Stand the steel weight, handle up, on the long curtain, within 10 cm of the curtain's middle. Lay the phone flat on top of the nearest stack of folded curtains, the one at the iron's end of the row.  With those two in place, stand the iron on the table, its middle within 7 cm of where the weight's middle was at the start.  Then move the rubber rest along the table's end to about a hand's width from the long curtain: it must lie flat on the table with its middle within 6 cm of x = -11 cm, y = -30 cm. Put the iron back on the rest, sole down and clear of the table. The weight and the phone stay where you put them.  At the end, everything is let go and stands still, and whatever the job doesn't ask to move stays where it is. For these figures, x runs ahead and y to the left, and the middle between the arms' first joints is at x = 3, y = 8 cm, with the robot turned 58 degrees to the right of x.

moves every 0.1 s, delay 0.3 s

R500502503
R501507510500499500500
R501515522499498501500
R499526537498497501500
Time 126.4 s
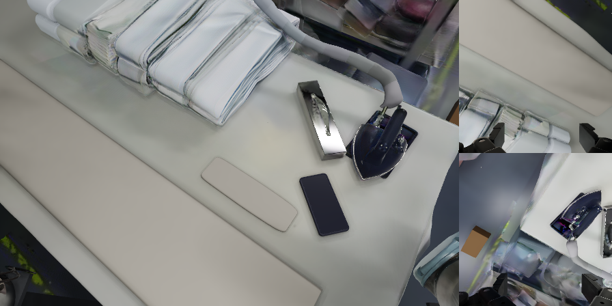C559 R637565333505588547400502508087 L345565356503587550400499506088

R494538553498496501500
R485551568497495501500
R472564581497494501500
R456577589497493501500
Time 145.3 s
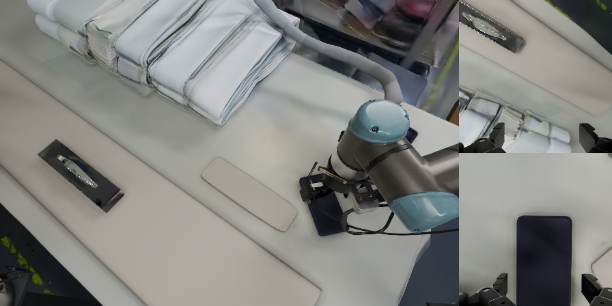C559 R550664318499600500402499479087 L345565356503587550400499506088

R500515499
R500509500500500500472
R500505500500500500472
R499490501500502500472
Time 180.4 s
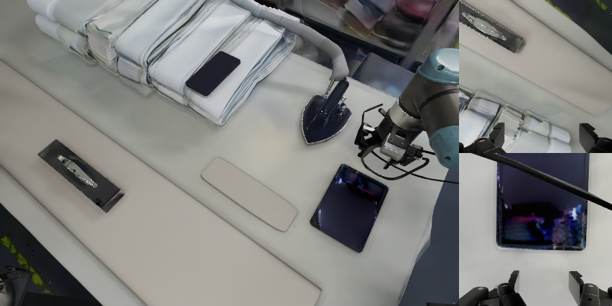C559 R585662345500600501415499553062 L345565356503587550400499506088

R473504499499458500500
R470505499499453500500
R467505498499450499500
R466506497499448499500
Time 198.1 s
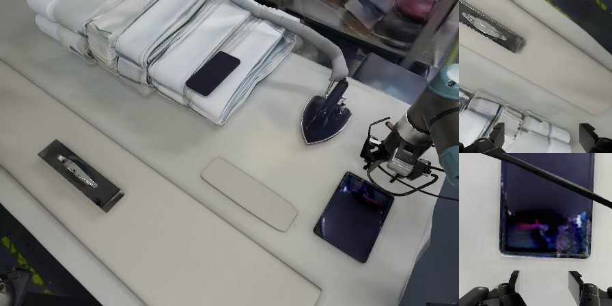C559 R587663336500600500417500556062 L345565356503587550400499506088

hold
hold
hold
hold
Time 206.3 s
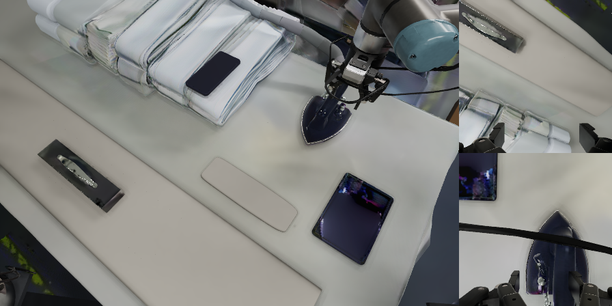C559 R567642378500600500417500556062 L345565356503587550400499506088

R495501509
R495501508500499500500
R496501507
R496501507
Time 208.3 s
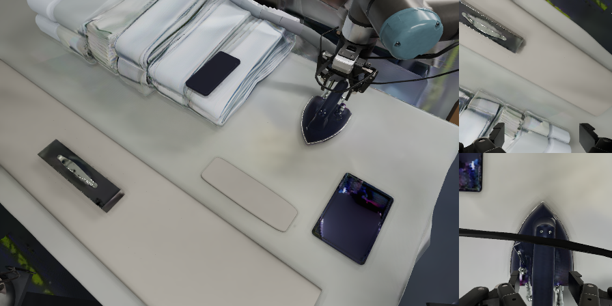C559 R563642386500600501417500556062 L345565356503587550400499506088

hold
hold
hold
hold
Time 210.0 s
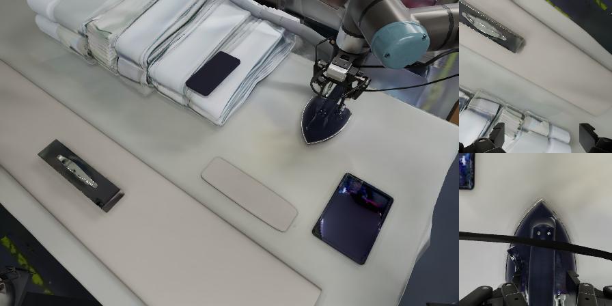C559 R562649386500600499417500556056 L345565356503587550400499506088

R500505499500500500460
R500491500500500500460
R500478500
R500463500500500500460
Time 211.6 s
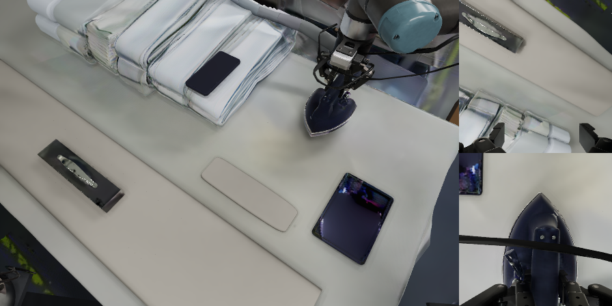C559 R562640386500600499417501556032 L345565356503587550400499506088

R500502500
R500502499
R501500494
R503496479500501500490
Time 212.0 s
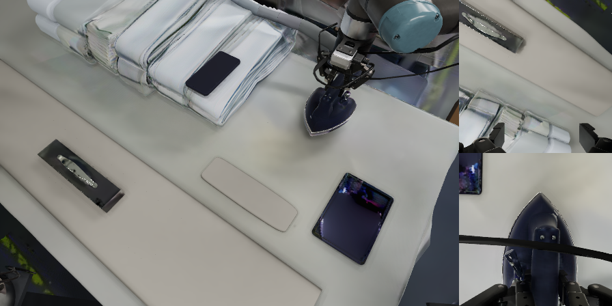C559 R562640386500600500417500556032 L345565356503587550400499506088

R506491457
R510486431500502500490
R513485405
R516489384500503500490
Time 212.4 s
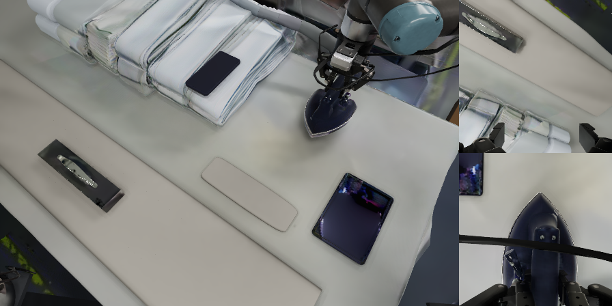C559 R562640384500600499417501556032 L345565356503587550400499506088

R518496369500503500490
R514500396
R514508393500503500490
R514515395
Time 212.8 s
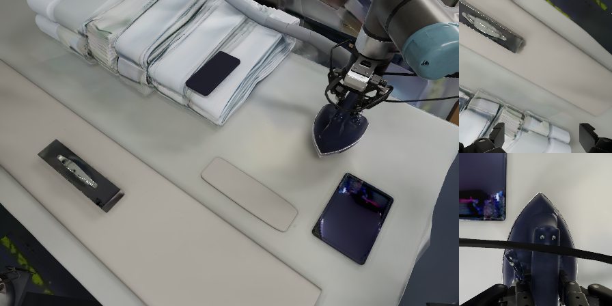C559 R565637364500600499418501558032 L345565356503587550400499506088

R513521395500503500490
R512523404
R509521424
R506515450
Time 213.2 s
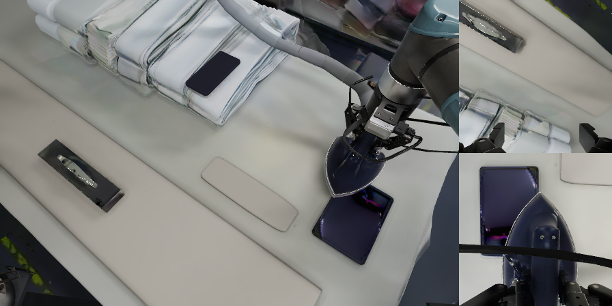C559 R569638334500600500420500560032 L345565356503587550400499506088

R504510470
R502506485
R501503493
R501501497
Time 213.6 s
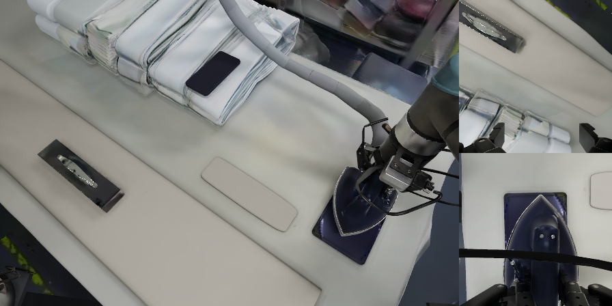C559 R571642317500600500421500561032 L345565356503587550400499506088

hold
hold
hold
hold
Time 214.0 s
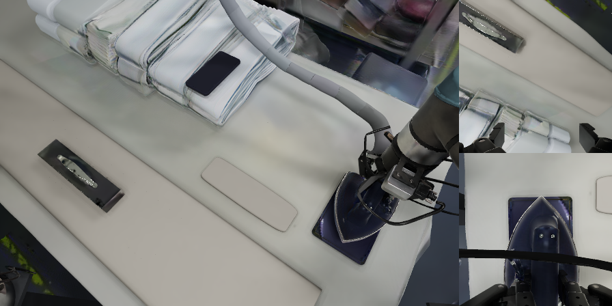C559 R572643315500600500421500561032 L345565356503587550400499506088

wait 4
R499505500
R499509500
R499513501
R500517500
R500518499
R500518499
R500514499500500501522
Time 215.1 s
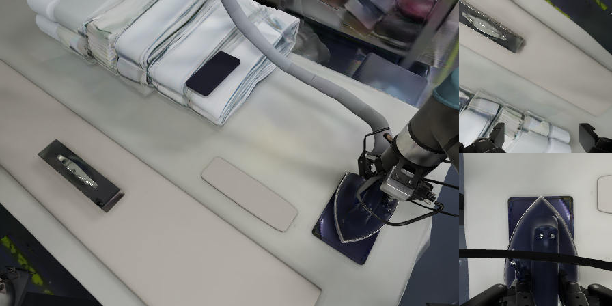C559 R572645315500600500421500561032 L345565356503587550400499506088

R500509499500500501522
R500505499500500501522
R500502499500500500522
R500485499500500500540
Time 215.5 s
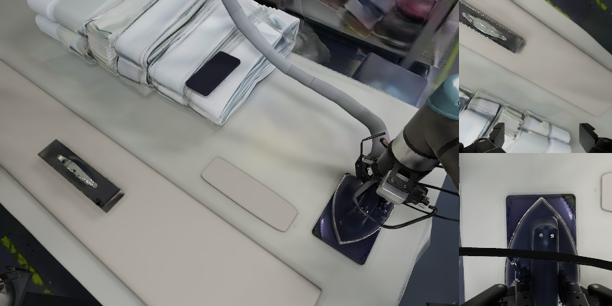C559 R572649315500600500421500561032 L345565356503587550400499506088

R500470499500500500540
R507448503500500500533
R513432508500500500533
R524423515500500500525
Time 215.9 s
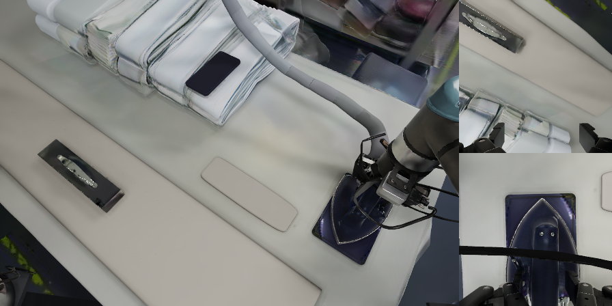C559 R572648315500600500421500561054 L345565356503587550400499506088

R532419520500500500511
R536421522
R537425523
R528445517
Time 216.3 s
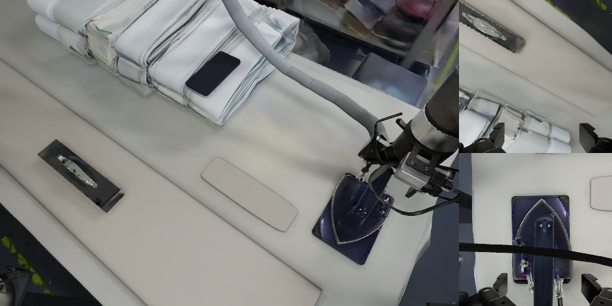C559 R576631318500600500421500561087 L345565356503587550400499506088

R519463511
R511480506
R505490503
R502496501
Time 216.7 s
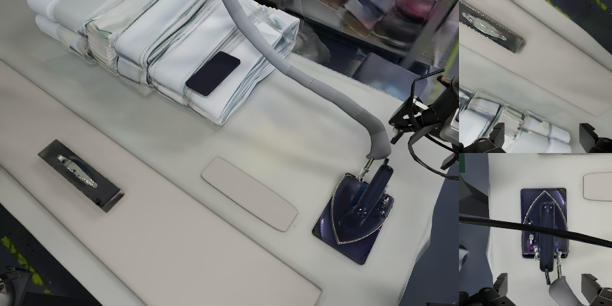C559 R583616323500600500421500561087 L345565356503587550400499506088

hold
hold
hold
hold
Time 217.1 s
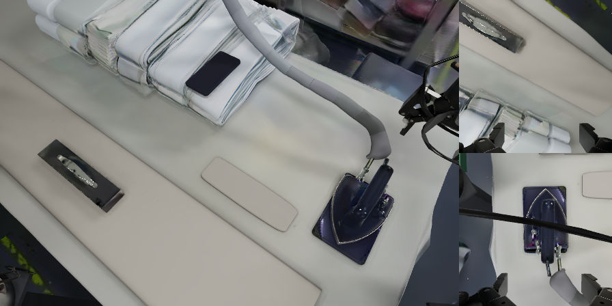C559 R585612324500600500421500561087 L345565356503587550400499506088

hold
hold
hold
hold
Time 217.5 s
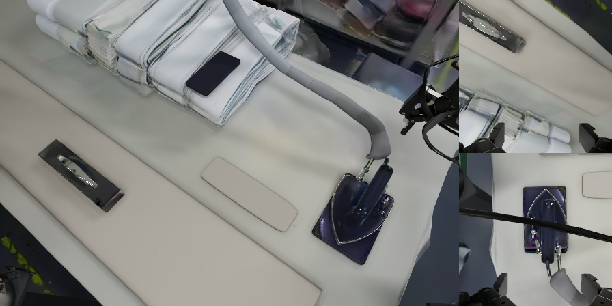C559 R585612324500600500421500561087 L345565356503587550400499506088

hold
hold
hold
hold
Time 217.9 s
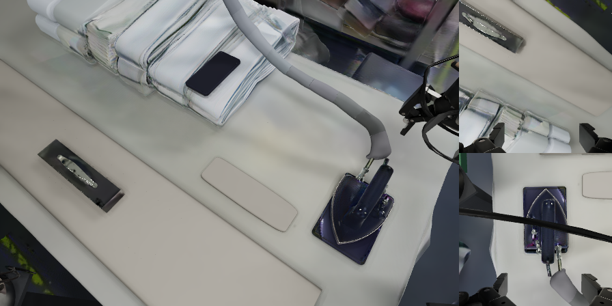C559 R585612324500600500421500561087 L345565356503587550400499506088

hold
hold
hold
hold
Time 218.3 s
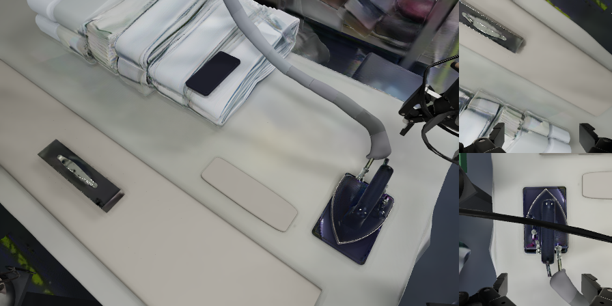C559 R585613324500600500421500561087 L345565356503587550400499506088

done
